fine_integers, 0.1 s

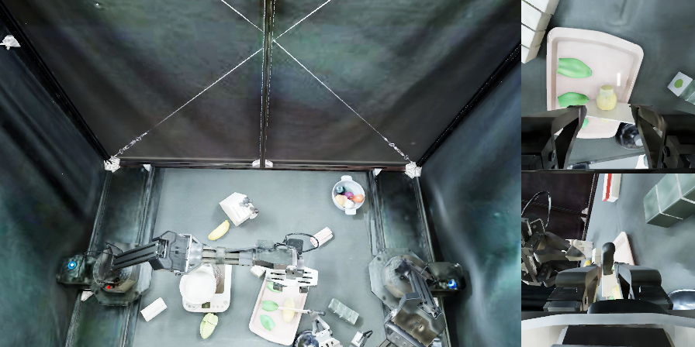R -123 -167 76, 91 29 -31, -22 -30 -93, 14. L -52 -95 98, -17 -9 -98, -11 -99 11, 50. Camera -228 13 1254, 45 -1 -89, 2 -100 1
-12287,-16716,7558,-17449,10069,-9858,1418,-5208,-9510,9828,30288,-1813,-2546,5035

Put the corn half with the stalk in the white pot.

-12228,-16711,7286,-17529,10069,-9890,0,-6969,-9188,7621,30279,-2024,-2564,5170
